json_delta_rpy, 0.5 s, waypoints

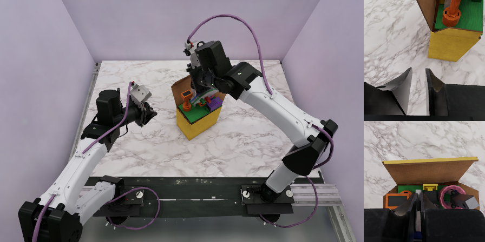R 351 -1 299, 66 41 -63, 53 -85 0, 6. L 285 156 218, 62 -69 -36, -74 -67 1, 20. Camera -107 49 848, 48 -1 -88, -1 -100 0

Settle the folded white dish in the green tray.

{"right": {"position": {"x": -5.9, "y": -2.1, "z": 0.2}, "rotation": {"roll": -0.1, "pitch": 0.0, "yaw": 3.2}, "grip": 0.00}, "left": {"position": {"x": -0.1, "y": -0.1, "z": 0.1}, "rotation": {"roll": -0.1, "pitch": 0.1, "yaw": 0.0}}}
